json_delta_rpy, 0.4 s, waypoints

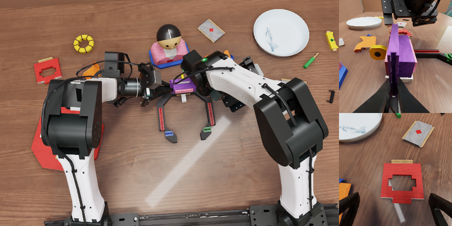R 379 -170 60, 27 -66 -70, -94 -34 -5, 92. L 389 45 45, 3 -96 -26, -100 -3 0, 9. Camera 30 52 850, 33 0 -94, -6 -100 -2

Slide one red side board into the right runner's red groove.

{"right": {"position": {"x": -6.8, "y": -11.1, "z": -8.9}, "rotation": {"roll": -0.9, "pitch": 2.1, "yaw": -1.2}, "grip": 1.00}, "left": {"position": {"x": -2.0, "y": -0.3, "z": -0.8}, "rotation": {"roll": -0.3, "pitch": 0.4, "yaw": -0.1}, "grip": 0.00}}
